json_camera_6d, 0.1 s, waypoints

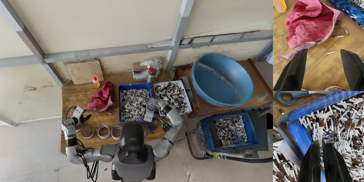R 89 159 1136, -7 50 87, -95 -29 9, 3. L -327 149 1077, 47 -30 83, 81 52 -27, 47. Camera 1166, 2 -48 -88
{"right": {"position": [0.089, 0.159, 1.136], "rotation": [-0.292, 0.820, -0.492, -0.954, -0.287, 0.087], "gripper": 0.003}, "left": {"position": [-0.327, 0.149, 1.077], "rotation": [0.346, -0.803, -0.484, 0.812, 0.515, -0.274], "gripper": 0.047}}

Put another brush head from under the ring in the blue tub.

{"right": {"position": [0.083, 0.156, 1.142], "rotation": [-0.328, 0.822, -0.465, -0.941, -0.327, 0.084], "gripper": 0.000}, "left": {"position": [-0.327, 0.149, 1.077], "rotation": [0.347, -0.803, -0.484, 0.811, 0.517, -0.276], "gripper": 0.047}}
